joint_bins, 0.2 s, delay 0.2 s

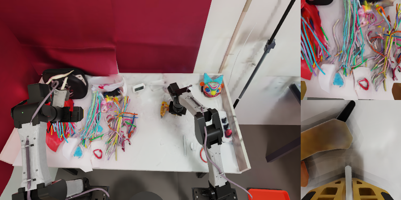R joints 20 135 110 -59 5 36, 453 -156 13, 13 -4 -99, -27 -96 0, 5. L joints 13 77 99 -84 7 10, 276 355 309, 49 -1 -87, 1 -100 2, 94. Camera -107 -26 981, 56 3 -83, 2 -100 -2

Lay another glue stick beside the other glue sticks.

128 133 144 114 128 130 5 128 128 128 128 128 128 255
